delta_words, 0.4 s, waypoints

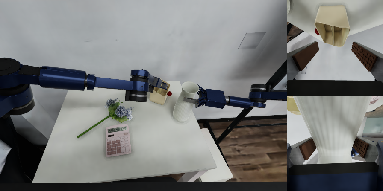R 204 487 473, -98 -1 22, -22 1 -98, 69. L 77 522 583, 27 71 64, -91 -3 42, 74. Base. Camera 678, 0 73 69, 100 0 0

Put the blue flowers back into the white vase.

R right 1 down 2 tipaway 0 close 11 L left 110 down 1 near 73 tipnear 11 cw 12 tipleft 16 open 1 B500500500
